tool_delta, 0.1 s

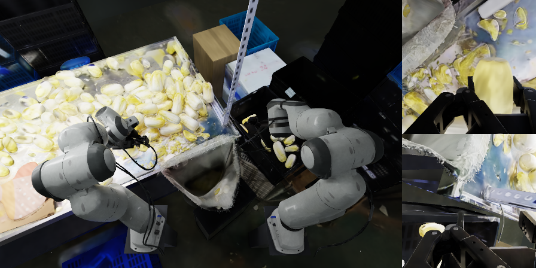R 253 1100 668, -61 70 37, -53 -71 46, 72. L -353 1108 560, 36 93 -6, -92 37 12, 47. Camera 1228, -2 87 50, 100 3 0

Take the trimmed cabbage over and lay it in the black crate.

R534503495493504496499 L488483507506501501460
